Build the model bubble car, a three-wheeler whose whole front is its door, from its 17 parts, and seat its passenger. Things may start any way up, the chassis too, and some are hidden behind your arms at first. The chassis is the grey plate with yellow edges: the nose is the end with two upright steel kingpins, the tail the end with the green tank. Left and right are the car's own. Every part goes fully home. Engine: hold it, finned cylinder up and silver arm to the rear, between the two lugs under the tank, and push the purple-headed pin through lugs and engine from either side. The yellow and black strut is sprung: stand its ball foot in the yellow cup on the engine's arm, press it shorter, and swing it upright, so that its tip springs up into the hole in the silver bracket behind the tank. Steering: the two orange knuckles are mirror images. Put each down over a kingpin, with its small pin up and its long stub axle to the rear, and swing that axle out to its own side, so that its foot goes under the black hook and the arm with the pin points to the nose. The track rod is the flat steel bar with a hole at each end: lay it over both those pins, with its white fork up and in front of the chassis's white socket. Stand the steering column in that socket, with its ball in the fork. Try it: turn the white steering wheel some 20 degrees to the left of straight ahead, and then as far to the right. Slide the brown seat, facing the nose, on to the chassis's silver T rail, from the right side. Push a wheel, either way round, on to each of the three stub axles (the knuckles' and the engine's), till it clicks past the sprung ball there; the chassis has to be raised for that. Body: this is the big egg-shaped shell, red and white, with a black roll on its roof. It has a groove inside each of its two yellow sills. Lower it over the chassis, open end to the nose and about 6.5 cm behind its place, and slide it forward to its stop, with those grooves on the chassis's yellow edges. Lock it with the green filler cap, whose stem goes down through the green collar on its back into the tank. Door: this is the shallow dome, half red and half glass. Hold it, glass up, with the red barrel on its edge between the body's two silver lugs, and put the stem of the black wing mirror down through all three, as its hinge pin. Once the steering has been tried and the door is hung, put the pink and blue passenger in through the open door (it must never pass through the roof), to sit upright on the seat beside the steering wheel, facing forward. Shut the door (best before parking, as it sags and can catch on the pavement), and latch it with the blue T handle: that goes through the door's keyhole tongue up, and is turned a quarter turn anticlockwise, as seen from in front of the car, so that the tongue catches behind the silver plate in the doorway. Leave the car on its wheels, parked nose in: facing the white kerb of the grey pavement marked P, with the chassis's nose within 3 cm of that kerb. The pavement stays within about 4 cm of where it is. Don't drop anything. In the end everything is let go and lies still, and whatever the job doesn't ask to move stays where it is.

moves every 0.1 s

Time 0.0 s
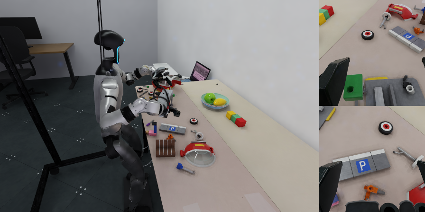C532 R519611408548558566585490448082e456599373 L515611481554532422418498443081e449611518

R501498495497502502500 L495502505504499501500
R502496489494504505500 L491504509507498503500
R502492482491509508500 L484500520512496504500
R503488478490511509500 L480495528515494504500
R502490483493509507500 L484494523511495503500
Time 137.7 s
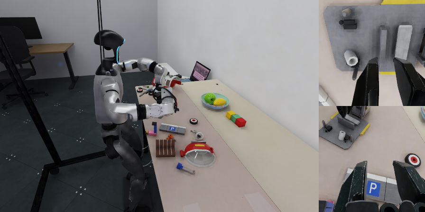C532 R518612420512553584599484496027e466588374 L505638470501600501552499585017e479577492

R514531485480489499500
R509531485478491498500
R508528487479491497500
R505525487480490497500
R504523488480489496500
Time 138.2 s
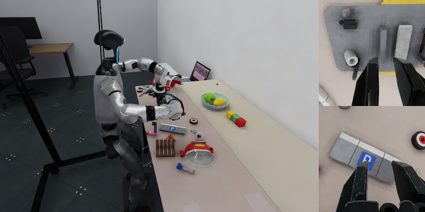C532 R522623414504575566597481516025e474592379 L505638470501600501552499586017e479577492

R502522487480488496500
R500521487481487497500
R499519487482486498500e510493507
R498518487482486498500e509492507
R496518486482485499500
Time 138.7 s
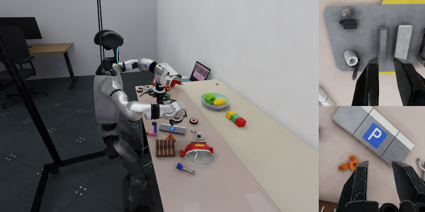C532 R523631409497590544590483539025e478591382 L505638470501600501552499586017e479577492

R495518487483485500500
R497511491488490500500
R498509492490491500500
R498507493490491500500
R499507492490490500500e506492505
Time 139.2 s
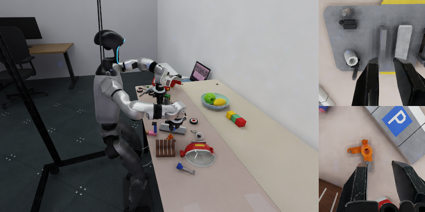C532 R521636405492596526583492555025e481591384 L505638470501600501552499586017e479577492

R499505495493492500500e505491503
R498505495494493501500
R497506495494493501500
R499505494492492500500
R499505493491492501500
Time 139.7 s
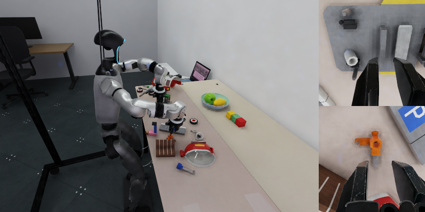C532 R521638402490598515577498564025e482589386 L505638470501600501552499586017e479577492

R499502496494495501500
R500500499497497500500e502495502
hold
R500499502
R499500503
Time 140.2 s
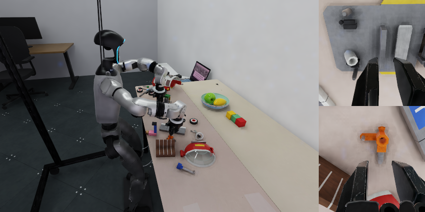C532 R520639400489599510575502567025e483588386 L505638470501600501552499586017e479577492

R500499503
R501499502
R501499502
hold
hold
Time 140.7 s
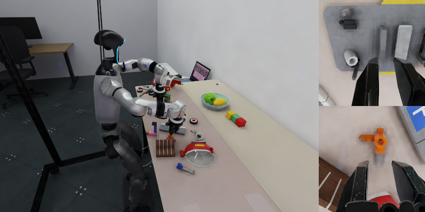C532 R520639401489599510574501567025e483588387 L505638470501600501552499586017e479577492

hold
R500508501
R499514502
R499514500
R498513498
R499512499
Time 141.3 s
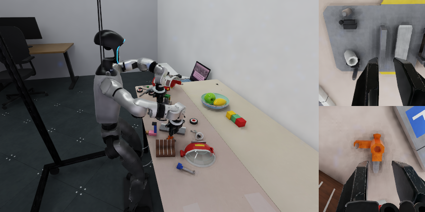C532 R520643403489599512574500568025e483590387 L505638470501600501552499586017e479577492

R498512499
R499511498499500501500
R499508497
R499508497
R498509497e501498501
